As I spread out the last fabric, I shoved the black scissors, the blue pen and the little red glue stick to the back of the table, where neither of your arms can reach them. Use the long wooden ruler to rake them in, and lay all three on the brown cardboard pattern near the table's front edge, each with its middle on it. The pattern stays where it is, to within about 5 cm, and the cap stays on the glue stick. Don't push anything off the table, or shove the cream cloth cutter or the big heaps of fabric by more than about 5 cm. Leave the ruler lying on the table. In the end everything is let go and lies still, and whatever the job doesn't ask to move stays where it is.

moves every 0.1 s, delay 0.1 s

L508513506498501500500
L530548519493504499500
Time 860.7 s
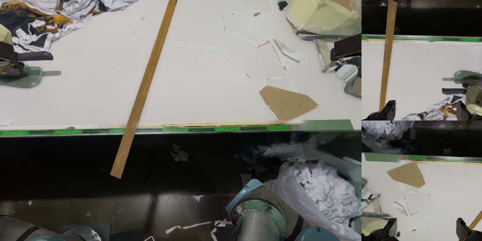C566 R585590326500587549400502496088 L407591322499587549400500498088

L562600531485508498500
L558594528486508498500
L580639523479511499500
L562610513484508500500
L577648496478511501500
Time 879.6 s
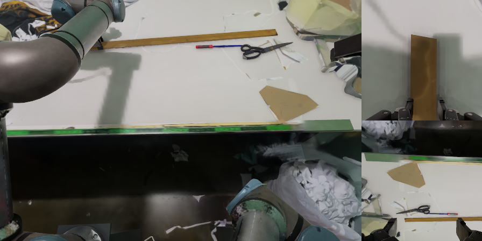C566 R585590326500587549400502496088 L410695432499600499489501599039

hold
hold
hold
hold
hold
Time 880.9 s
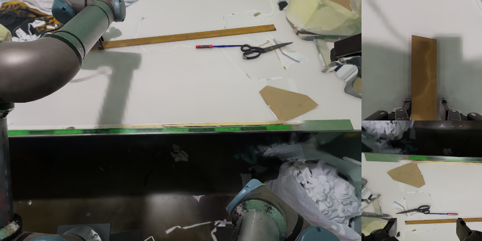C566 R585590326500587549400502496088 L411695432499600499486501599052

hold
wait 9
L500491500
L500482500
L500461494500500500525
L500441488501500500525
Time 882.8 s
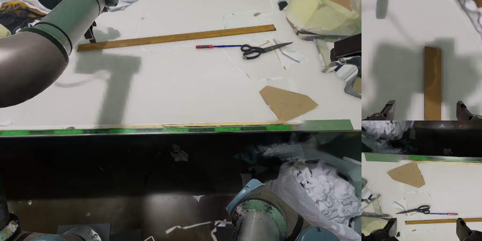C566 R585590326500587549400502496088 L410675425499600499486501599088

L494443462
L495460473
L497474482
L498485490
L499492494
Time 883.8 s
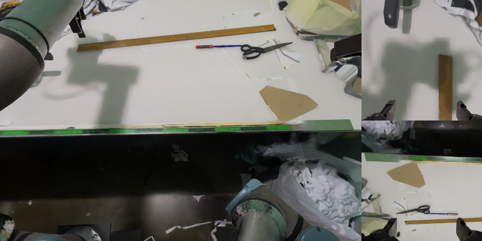C566 R585590326500587549400502496088 L409658415499600499486501599088

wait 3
R501500502500499500500
R505500507499496498500
R510500515498492496500
R517500525496486494500
R524503537495480492500
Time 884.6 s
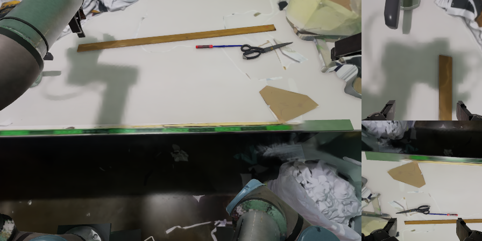C566 R586591328499588548400503493088 L409658415499600499486501599088

R530507549493474490500
R535513561492468488500
R539520573491463486500
R540530585490459485500
R540542595489455484500
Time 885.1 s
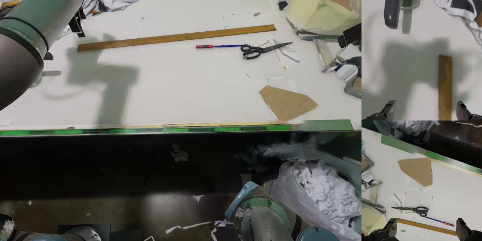C566 R595593343497591541407512465088 L409658415499600499486501599088

R537556604489451484500
R532570610488449485500
R523558586491460488500
R518569588491459489500
R512581590491457489500
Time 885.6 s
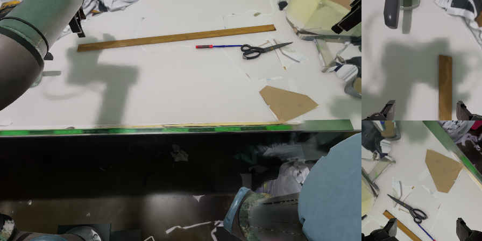C566 R606609372495596528437518425088 L409658415499600499486501599088

R507597596490453489500
R504580576492462491500
R499590576491461492500
R493598573491460492500
R488610574491457492500
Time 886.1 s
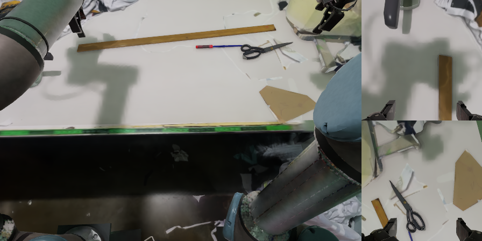C566 R608634398495598517476515404088 L409658415499600499486501599088

R489589557493466494500
R486593553493467495500
R483593547493468495500
R481594544493468496500
R481590539493470496500
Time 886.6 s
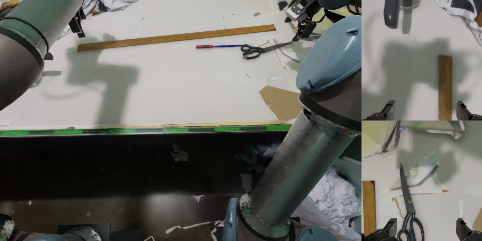C566 R604662416497600507514507401088 L409658415499600499486501599088

R482577531494475497500
R486558522496481498500
R491538514497488498500
R495522508498493499500
R497512504499496499500
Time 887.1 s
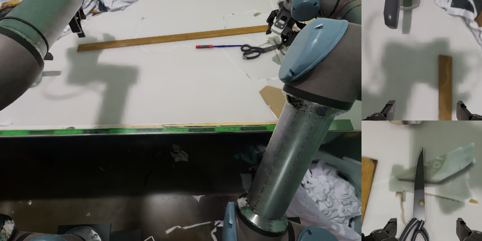C566 R600683424499600501537501407088 L409658415499600499486501599088

R499506502
R499503501
R500502501
hold
hold
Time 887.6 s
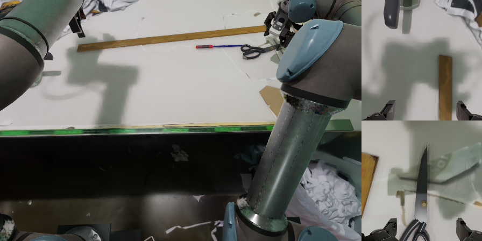C566 R599686425500600500540500408088 L409658415499600499486501599088

hold
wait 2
R500505501500500500461
R499511503500500500461
R499516505500500500461
R499516505
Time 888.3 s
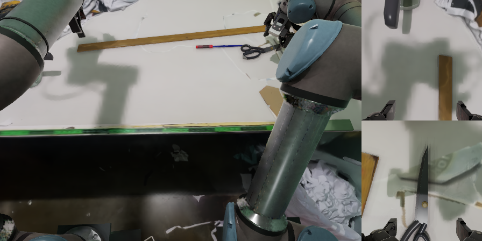C566 R599687426500600500540500408083 L409658415499600499486501599088

R499518504500499500470
R500519503500499500485
R500516502
R500515501
R500515500
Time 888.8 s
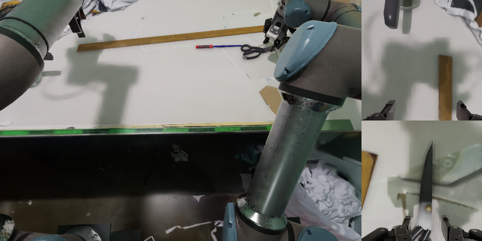C566 R599692427500600500541500409049 L409658415499600499486501599088

R499513500
R499511499
R499508499
R500505499
R500504499
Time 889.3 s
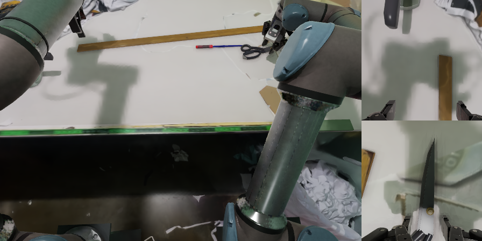C566 R599695427500600500541500409049 L409658415499600499486501599088

R500502499
R500502499500500500460
R500501499500500500460
R500500499500500500460
hold
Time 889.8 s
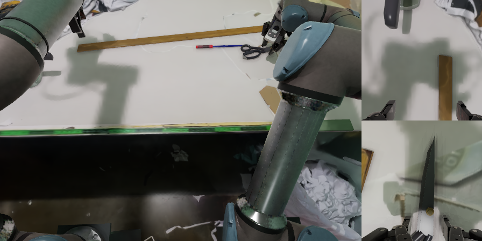C566 R599696427500600500541500409044 L409658415499600499486501599088

R500499500500500500461
R500499500500500500475
R500499500500500500475
R500499500500500500475
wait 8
R500493501
R500488501
R500477501
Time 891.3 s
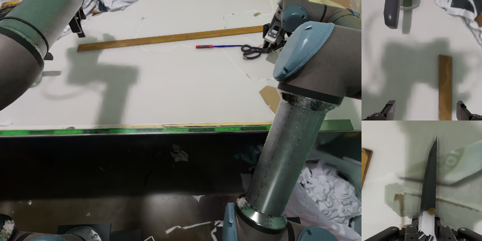C566 R599696427500600500541500409026 L409658415499600499486501599088

R500468501
R500469500
R500472500
R500480500
R500488500
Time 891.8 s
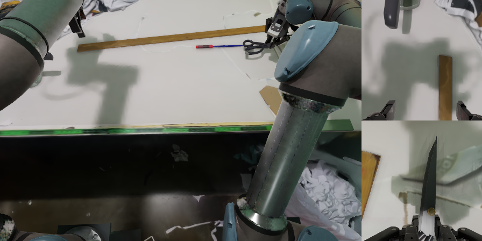C566 R599688427500600500541500409026 L409658415499600499486501599088

R500493500
R500497500
hold
hold
hold
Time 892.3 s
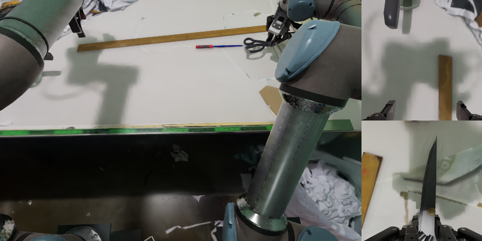C566 R599685427500600500541500409026 L409658415499600499486501599088

hold
R501499498
R505499490500498500490
R510498477500496500490
R516498460500493500490
R520497444500491500490
R523497428500488500490
R522498414500486501490
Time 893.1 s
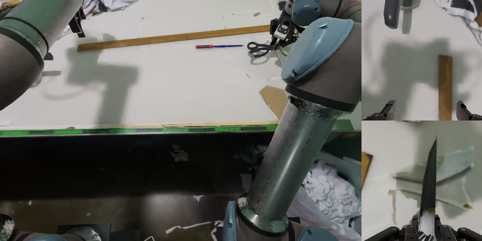C566 R603684419500600500546500411026 L409658415499600499486501599088

R520500402500485501490
R516503394500484501490
R510505389500484500490
R505508390500484500490
R499510395500485500490
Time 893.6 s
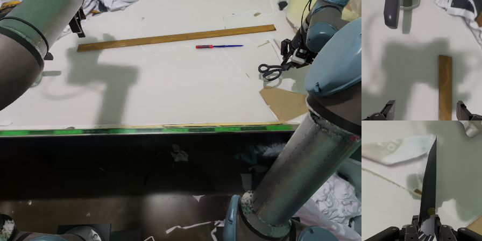C566 R609684390500600501559501419026 L409658415499600499486501599088

R496511405500487500490
R494510420500489500490
R494509440500492500490
R495506461499495500490
R496504477499497500490
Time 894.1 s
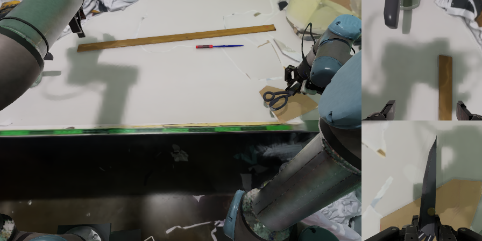C566 R608686364500600501569501428026 L409658415499600499486501599088

R498503488
R499502493
R499502496
R500502498
R500502499
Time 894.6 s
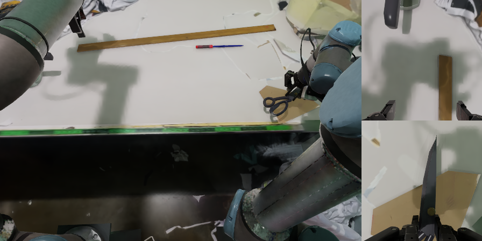C566 R608687360500600500570500429026 L409658415499600499486501599088

hold
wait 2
R500507500
R500512500
R500514500
R500516500
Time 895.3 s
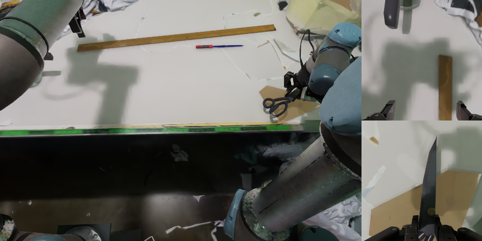C566 R608688359500600500570500429026 L409658415499600499486501599088

R500517500
R500516500
R500515500
R500512500
R500509500
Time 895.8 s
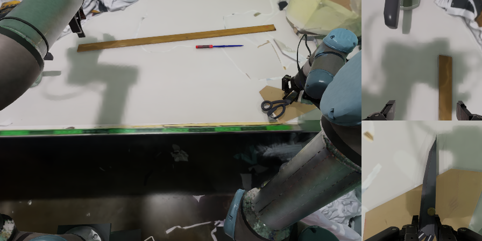C566 R608693359500600500570500429026 L409658415499600499486501599088

R499506500500500500519
R499503500500500500519
R499502500500500500519
R500501500500500500519
R500493500500500500518
